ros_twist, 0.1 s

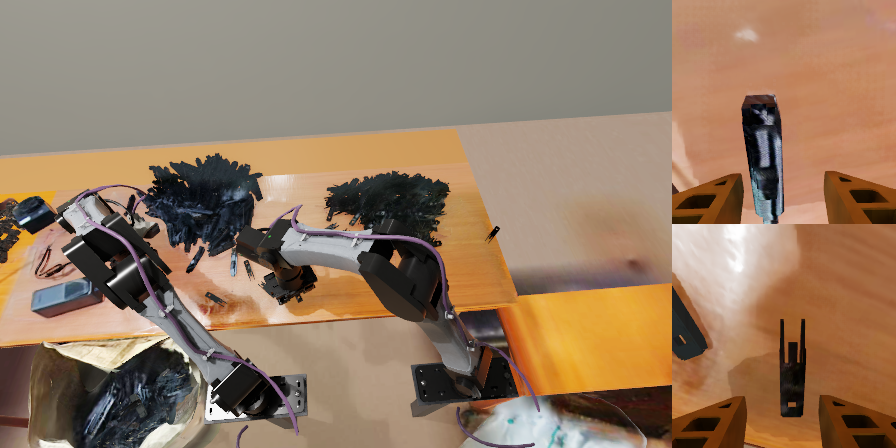R 216 134 26, 1 0 -100, 41 -91 0, 33. L 320 515 15, -5 -5 -100, -19 -98 6, 37. Camera -117 47 826, 54 -3 -84, -7 -100 -2

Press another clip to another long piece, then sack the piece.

right_twist: {linear: {x: -0.002, y: 0.000, z: -0.004}, angular: {x: 0.00, y: 0.00, z: 0.00}}
right_gripper: {position: 0.034}
left_twist: {linear: {x: 0.005, y: 0.001, z: 0.001}, angular: {x: 0.00, y: 0.00, z: 0.00}}
left_gripper: {position: 0.037}
